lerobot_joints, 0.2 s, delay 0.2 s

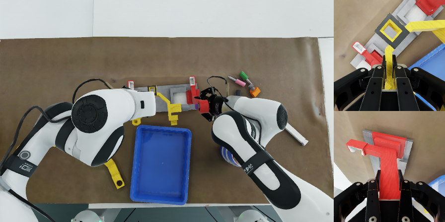R joints 26 10 -5 -123 57 151 56, 588 -128 96, 27 52 -81, -93 -6 -35, 34. L joints -23 6 -10 -109 1 133 14, 579 93 202, 25 -15 -96, -69 -72 -6, 11. Camera 459 2 858, 12 0 -99, -1 -100 0
{"right_j1.pos": 25.6, "right_j2.pos": 10.0, "right_j3.pos": -5.0, "right_j4.pos": -123.5, "right_j5.pos": 56.9, "right_j6.pos": 151.0, "right_j7.pos": 56.4, "right_grip.pos": 39, "left_j1.pos": -23.4, "left_j2.pos": 5.7, "left_j3.pos": -10.3, "left_j4.pos": -109.2, "left_j5.pos": 0.9, "left_j6.pos": 132.5, "left_j7.pos": 13.8, "left_grip.pos": 13}

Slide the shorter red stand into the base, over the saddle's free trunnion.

{"right_j1.pos": 25.8, "right_j2.pos": 9.6, "right_j3.pos": -5.0, "right_j4.pos": -124.0, "right_j5.pos": 57.1, "right_j6.pos": 151.2, "right_j7.pos": 56.3, "right_grip.pos": 56, "left_j1.pos": -23.4, "left_j2.pos": 5.7, "left_j3.pos": -10.3, "left_j4.pos": -109.2, "left_j5.pos": 0.9, "left_j6.pos": 132.5, "left_j7.pos": 13.8, "left_grip.pos": 0}
